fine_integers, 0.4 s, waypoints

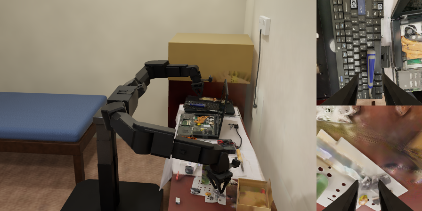R 607 -472 24, 8 7 -99, 59 -81 0, 32. L 523 441 130, 28 -1 -96, -15 -99 -4, 37. Base. Camera 501 -1645 807, -12 93 -34, 99 12 0
60651,-47228,2373,-29505,-9529,-1574,3190,52321,44106,13047,-30860,2465,-4476,3748,0,0,0

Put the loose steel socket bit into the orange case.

60257,-47476,10250,-29364,-10051,-1293,3258,52322,44111,13034,-30858,2464,-4467,3765,0,0,-8
